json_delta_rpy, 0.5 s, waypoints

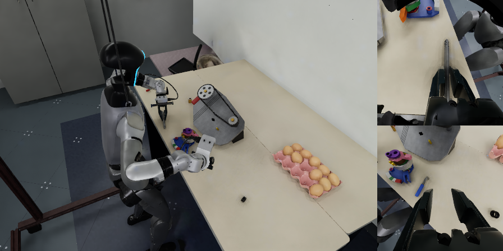R 241 -234 108, 56 52 -64, 67 -74 -2, 35. L 189 158 11, -16 -68 -72, -98 22 1, 11. Camera -68 -805 863, 28 68 -67, 93 -38 0

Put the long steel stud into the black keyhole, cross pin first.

{"right": {"position": {"x": 0.1, "y": 0.0, "z": 0.0}, "grip": 0.44}, "left": {"position": {"x": 0.0, "y": -1.8, "z": 18.1}, "rotation": {"roll": -0.1, "pitch": 0.0, "yaw": -0.2}, "grip": 0.00}}
